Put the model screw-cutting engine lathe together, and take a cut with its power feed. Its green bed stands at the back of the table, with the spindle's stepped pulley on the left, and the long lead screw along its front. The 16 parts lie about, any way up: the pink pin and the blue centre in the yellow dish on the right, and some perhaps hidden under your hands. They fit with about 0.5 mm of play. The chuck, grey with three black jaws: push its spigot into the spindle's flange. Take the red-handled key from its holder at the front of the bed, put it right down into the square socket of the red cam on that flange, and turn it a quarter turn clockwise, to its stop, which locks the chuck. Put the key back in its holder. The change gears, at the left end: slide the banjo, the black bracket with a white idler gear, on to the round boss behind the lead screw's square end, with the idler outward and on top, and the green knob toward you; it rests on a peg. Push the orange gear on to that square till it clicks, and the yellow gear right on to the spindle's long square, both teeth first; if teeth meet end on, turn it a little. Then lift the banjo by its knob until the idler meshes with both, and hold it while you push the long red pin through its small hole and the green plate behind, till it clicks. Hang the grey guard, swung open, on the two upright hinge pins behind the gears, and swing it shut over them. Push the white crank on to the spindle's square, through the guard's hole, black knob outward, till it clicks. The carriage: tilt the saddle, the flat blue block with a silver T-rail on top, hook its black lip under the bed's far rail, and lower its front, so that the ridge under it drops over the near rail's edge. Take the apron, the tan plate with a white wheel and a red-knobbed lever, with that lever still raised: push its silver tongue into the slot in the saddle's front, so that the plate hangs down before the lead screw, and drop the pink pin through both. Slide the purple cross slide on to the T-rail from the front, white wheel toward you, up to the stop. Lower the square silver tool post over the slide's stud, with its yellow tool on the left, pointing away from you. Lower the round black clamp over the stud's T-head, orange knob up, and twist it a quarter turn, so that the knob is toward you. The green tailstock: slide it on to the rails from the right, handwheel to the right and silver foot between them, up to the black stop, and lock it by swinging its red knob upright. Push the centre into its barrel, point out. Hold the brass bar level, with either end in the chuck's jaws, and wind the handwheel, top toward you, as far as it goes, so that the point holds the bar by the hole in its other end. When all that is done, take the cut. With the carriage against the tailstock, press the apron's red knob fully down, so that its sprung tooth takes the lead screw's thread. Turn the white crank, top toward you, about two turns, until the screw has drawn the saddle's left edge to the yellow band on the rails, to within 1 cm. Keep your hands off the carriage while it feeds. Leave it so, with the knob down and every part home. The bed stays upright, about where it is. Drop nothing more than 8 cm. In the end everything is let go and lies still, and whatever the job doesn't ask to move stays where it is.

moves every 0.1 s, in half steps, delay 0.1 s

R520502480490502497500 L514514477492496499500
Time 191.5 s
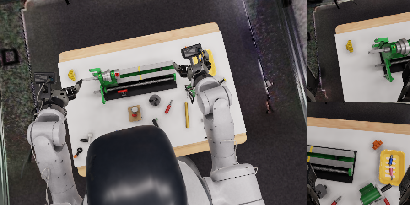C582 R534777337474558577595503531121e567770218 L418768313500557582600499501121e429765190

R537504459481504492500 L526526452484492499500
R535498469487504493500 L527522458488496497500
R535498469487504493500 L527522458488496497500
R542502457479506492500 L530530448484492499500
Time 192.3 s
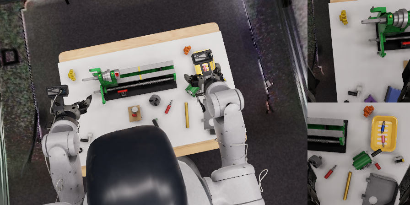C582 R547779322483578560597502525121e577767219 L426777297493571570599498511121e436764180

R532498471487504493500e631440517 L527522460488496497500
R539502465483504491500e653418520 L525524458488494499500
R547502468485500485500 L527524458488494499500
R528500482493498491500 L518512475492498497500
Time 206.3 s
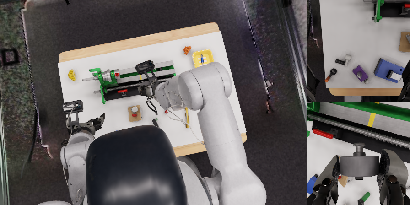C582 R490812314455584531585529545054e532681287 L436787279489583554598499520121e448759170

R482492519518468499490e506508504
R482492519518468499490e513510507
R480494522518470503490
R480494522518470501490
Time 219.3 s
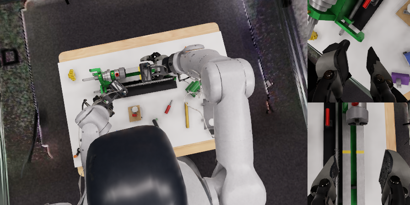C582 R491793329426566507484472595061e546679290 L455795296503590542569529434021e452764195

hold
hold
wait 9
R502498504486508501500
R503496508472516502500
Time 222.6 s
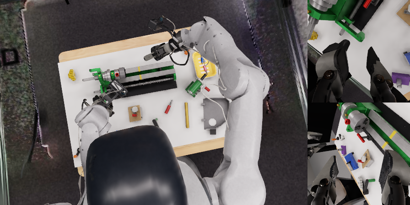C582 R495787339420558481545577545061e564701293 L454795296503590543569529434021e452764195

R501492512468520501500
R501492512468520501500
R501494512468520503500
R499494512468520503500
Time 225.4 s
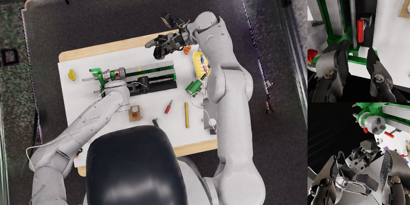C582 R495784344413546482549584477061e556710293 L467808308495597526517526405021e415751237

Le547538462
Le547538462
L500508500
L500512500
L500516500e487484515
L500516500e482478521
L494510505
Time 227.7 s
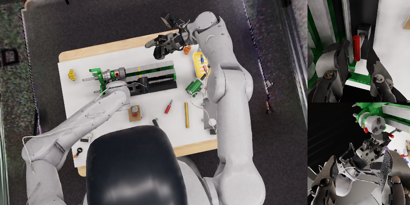C582 R495784344413546482549584477061e556710293 L467821310496597525518525405021e411744244

L496510504
L500508504
L500508504
L500506502
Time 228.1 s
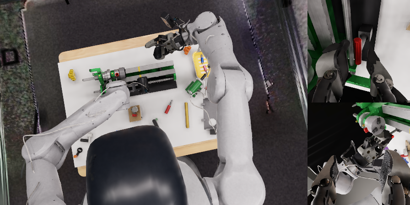C582 R495784344413546482549584477061e556710293 L466823311495597525518526405021e411743245

hold
hold
hold
L502500500500500502478
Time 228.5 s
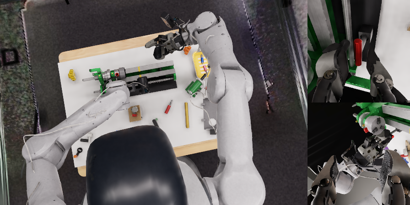C582 R495784344413546482549584477061e556710293 L466823311495597525518526405021e412743245

L500500500500500500478
L500500502500500500490
L500500502500500500491
L500500502500500500491
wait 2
L500488500
L500476500
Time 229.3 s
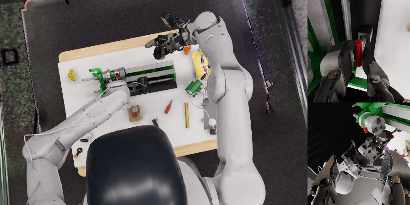C582 R495784344413546482549584477061e556710293 L466823311495597525518526405010e412743245

L500468502
L500468502
L500466502
L500466504e487476517
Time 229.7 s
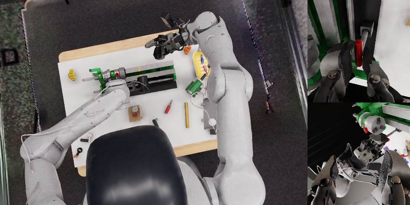C582 R495784344413546482549584477061e556710293 L466818311495597525518525405010e410742245

L502478504e491478515
L498490506
hold
hold
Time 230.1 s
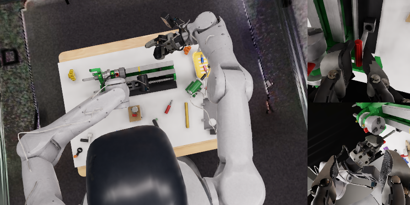C582 R495784344413546482549584477061e556710293 L466814312495597525518526405010e409739247

hold
L500456504
L499412508
L498388524502502496491
L496390528e475436532
L491394537504500496491e477424538
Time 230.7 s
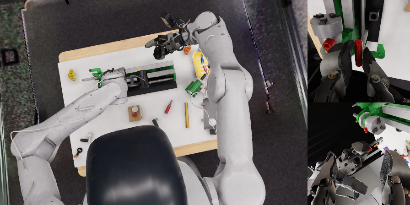C582 R495784344413546482549584477061e556710293 L466798313496597524518524405010e406734250

L486396549
L484438549504500498491
L488476545
L489496533500500498491e495458516
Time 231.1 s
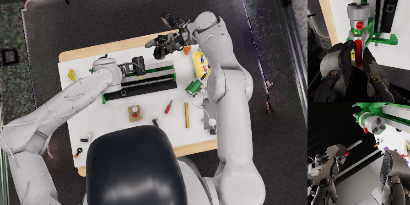C582 R495784344413546482549584477061e556710293 L464783321498597526518526405010e404722256

L494496528e493450517
L486494519
L491506507
L498514502
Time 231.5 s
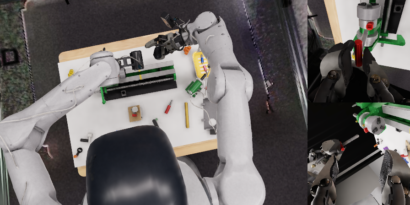C582 R495784344413546482549584477061e556710293 L463782326499597526518526405010e403716258

L498518500e496478506
L500518498e496474506
L494512504
L496512502
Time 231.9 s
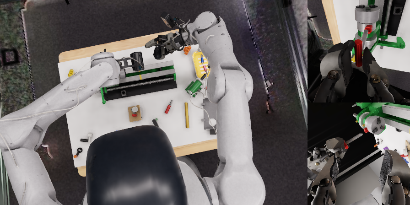C582 R495784344413546482549584477061e556710293 L463785326500597526518526405010e403714259

L498508500
L500506498e498492502
Le498492502
hold
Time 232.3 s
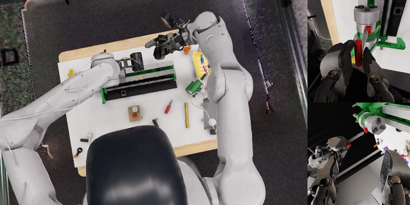C582 R495784344413546482549584477061e556710293 L463787326499597526518526405010e403714259

hold
hold
L498502500500498506491
L496504498497496514491
L500506496497498510491
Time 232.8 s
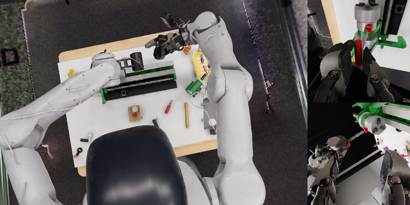C582 R495784344413546482549584477061e556710293 L462787326496597525518526405010e404713260

L502506500e505478508
L500508502e500476506
L496506504
L498508500
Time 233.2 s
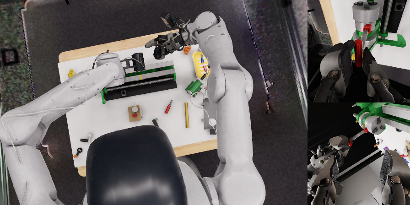C582 R495784344413546482549584477061e556710293 L462788325493597525518526405010e407710262

L500508500
L500510500e502486504
L500510498e502484504
L498504500
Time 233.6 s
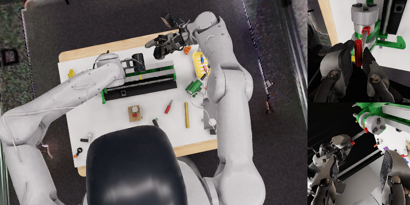C582 R495784344413546482549584477061e556710293 L463790325493597525518525405010e407709262

L498506500
L498506500
L500500500
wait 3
L500500500500516500491
L500500500500532500491
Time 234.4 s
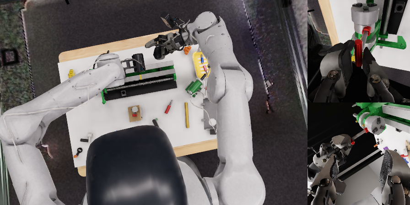C582 R495784344413546482549584477061e556710293 L463790325494597525515526405010e407708262

L498500500500536502491
L500500500500536502491
L498500500500538502491
L498500500500538500491
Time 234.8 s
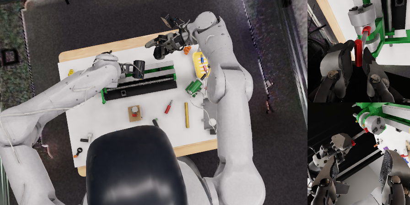C582 R495784344413546482549584477061e556710293 L463790326499597525489525404010e405706262

L498500500500536500491
L498500500500536502491
L498500500500536502491
L498500500500536502491e498470504
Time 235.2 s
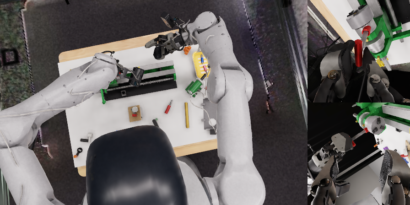C582 R495784344413546482549584477061e556710293 L463790326506597525463525411010e403704261

L498500500500536502491e502460506
L496500502500536502491
L498500500500536502491
L498500500500536502491
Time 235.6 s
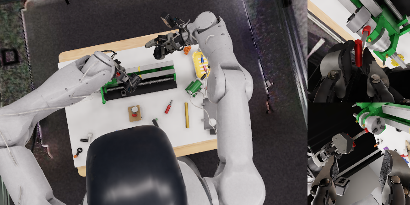C582 R495784344413546482549584477061e556710293 L463790325512597522440525424010e403699262

L496500500500536502491e517450509
L498500502500536502491e525440512
L496500502502538504491
L496500502502538504491
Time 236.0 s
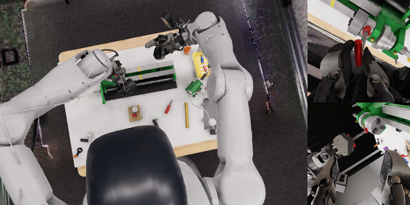C582 R495784344413546482549584477061e556710293 L463790325517597518421524443010e406691263

L496500502500538502491
L496500502500538502491
L496500502500536504491e525476508
L496500502500536504491e525480508
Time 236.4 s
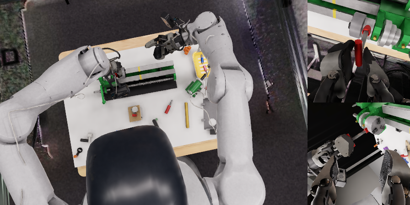C582 R495784344413546482549584477061e556710293 L464790325521597512408524468010e409687264

L496500502502528502491
L496500502502520502491
L496500502500516502491
L496500502500514502491
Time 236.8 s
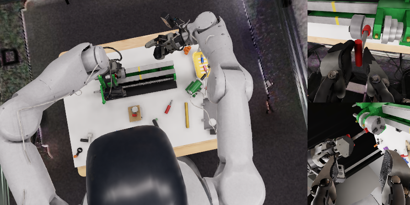C582 R495784344413546482549584477061e556710293 L464790325522597509404523486010e413685266

L496500502500514502491
L496500502500514502491
L496500502500512502491
L496500502500510502491
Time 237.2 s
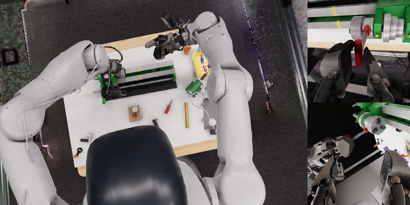C582 R495784344413546482549584477061e556710293 L464790325522597506403523496010e414685266

L500500500500500500491
L500500500500500500491
hold
hold
